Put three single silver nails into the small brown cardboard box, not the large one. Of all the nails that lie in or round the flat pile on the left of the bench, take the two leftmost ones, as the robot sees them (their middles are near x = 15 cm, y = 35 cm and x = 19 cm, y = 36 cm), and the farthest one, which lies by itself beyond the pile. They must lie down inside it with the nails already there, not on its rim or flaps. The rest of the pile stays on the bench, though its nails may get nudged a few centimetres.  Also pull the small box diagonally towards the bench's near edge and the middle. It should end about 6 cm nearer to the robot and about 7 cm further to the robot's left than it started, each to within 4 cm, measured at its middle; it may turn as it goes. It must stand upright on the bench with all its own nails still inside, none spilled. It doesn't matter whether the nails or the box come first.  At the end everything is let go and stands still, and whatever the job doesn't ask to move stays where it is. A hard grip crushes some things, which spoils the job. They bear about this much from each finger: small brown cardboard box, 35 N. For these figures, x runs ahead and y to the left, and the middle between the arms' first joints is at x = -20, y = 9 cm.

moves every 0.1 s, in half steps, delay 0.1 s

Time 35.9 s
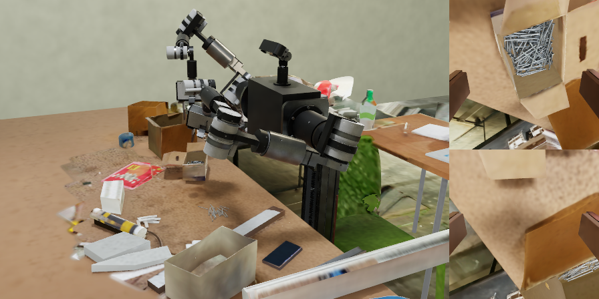C520 R466651765500600500400500506074e452562846 L478661708484589543406474520072e504602594

L500496494
hold
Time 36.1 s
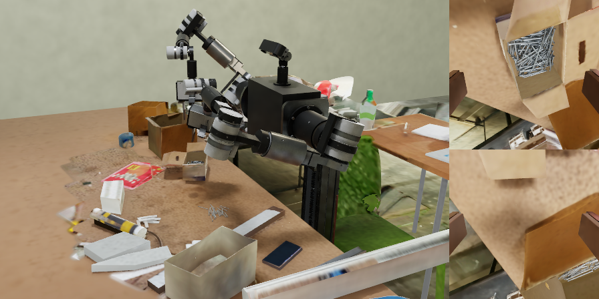C520 R466651765500600500400500506074e452562846 L478660706484589543406474520074e504602592

hold
hold
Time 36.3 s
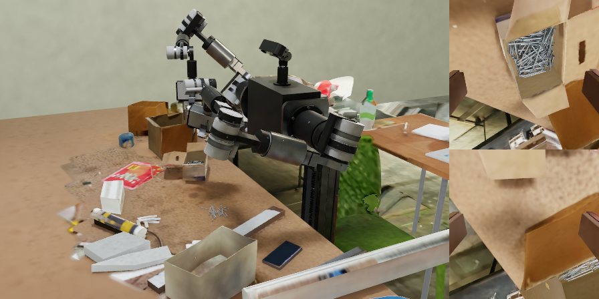C520 R466651765500600500400500506074e452562846 L478660706484589543406474520074e504602592

hold
hold
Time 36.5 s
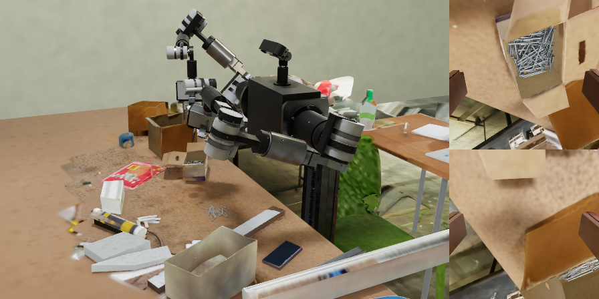C520 R466651765500600500400500506074e452562846 L478660706484589543406474520074e504602592

hold
hold
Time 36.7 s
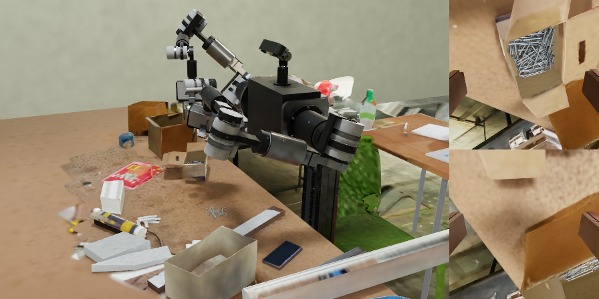C520 R466651765500600500400500506074e452562846 L478660706484589543406474520074e504602592

hold
hold
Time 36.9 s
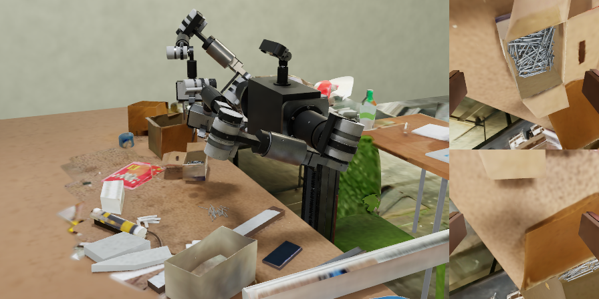C520 R466651765500600500400500506074e452562846 L478660706484589543406474520074e504602592

hold
hold
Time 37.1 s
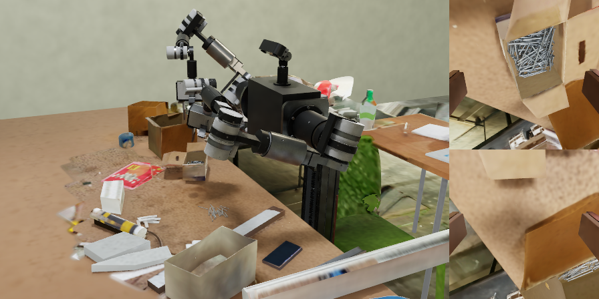C520 R466651765500600500400500506074e452562846 L478660706484589543406474520074e504602592

hold
hold
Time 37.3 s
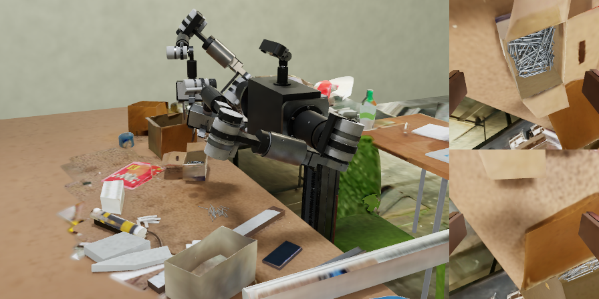C520 R466651765500600500400500506074e452562846 L478660706484589543406474520074e504602592

done
